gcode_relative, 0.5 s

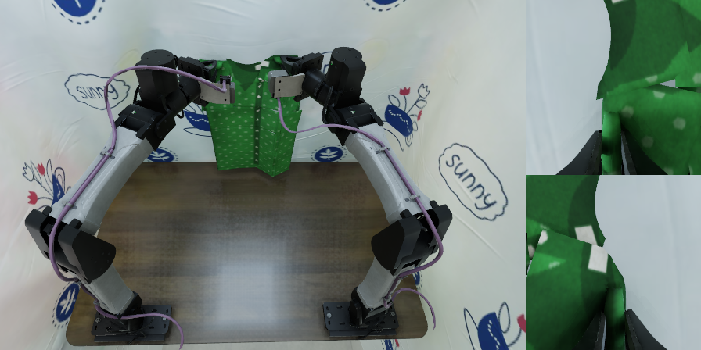R 503 -94 475, 81 58 -4, 7 -2 100, 11. L 496 81 465, 88 -46 -11, -10 4 -99, 11. Camera -97 -17 880, 55 -3 -83, -2 -100 3

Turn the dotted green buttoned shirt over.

T1 G91 G1 X-19.1 Y-1.6 Z-18.9 A-0.5 B1.8 C0.0 S0.0
T2 G91 G1 X-20.1 Y3.0 Z-21.0 A-0.5 B1.9 C0.1 S0.0
